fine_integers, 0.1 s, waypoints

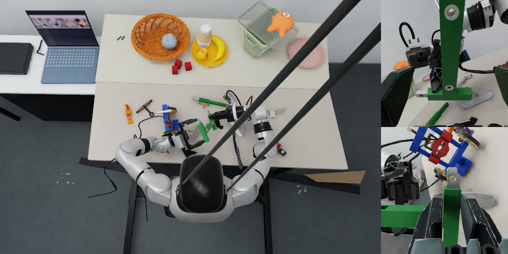R 312 -53 120, -4 93 -36, 54 -28 -79, 16. L 242 -6 153, 29 -91 30, -81 -40 -43, 80. Camera -37 39 1046, 31 0 -95, 1 -100 1
31204,-5342,11995,-18660,-5811,-3368,1627,24181,-620,15337,10171,-11873,19565,8048

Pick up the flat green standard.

31180,-5308,11976,-18521,-5825,-3312,0,24135,-565,15684,9885,-11820,19588,8180
